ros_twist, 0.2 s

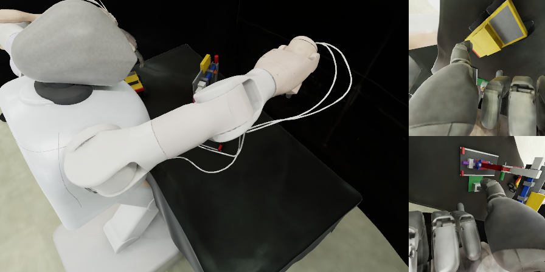R 566 -163 271, -49 13 -86, -87 -9 48, 57, tips -53 -64 202, -49 -132 201, -22 -78 97, -3 -80 91, 16 -85 80. L 326 430 150, -20 -16 -97, 96 -23 -16, 75, tips -54 56 198, -54 145 199, -25 78 97, -3 80 93, 15 86 83. Camera -18 -594 950, 36 49 -79, 80 -61 -1

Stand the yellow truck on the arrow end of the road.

right_twist: {linear: {x: 0.000, y: 0.000, z: 0.000}, angular: {x: 0.00, y: 0.00, z: 0.00}}
right_gripper: {position: 0.059}
right_thumb: {thumb_x: 0.000, thumb_y: 0.000, thumb_z: 0.000}
right_index: {index_x: 0.000, index_y: 0.000, index_z: 0.000}
right_middle: {middle_x: 0.000, middle_y: 0.000, middle_z: 0.000}
right_ring: {ring_x: 0.000, ring_y: 0.000, ring_z: 0.000}
right_little: {little_x: 0.000, little_y: 0.000, little_z: 0.000}
left_twist: {linear: {x: 0.002, y: 0.006, z: -0.014}, angular: {x: -0.03, y: 0.03, z: 0.04}}
left_gripper: {position: 0.077}
left_thumb: {thumb_x: 0.000, thumb_y: 0.000, thumb_z: 0.000}
left_index: {index_x: 0.000, index_y: 0.000, index_z: 0.000}
left_middle: {middle_x: 0.000, middle_y: 0.000, middle_z: 0.000}
left_ring: {ring_x: 0.000, ring_y: 0.000, ring_z: 0.000}
left_little: {little_x: 0.000, little_y: 0.000, little_z: 0.000}
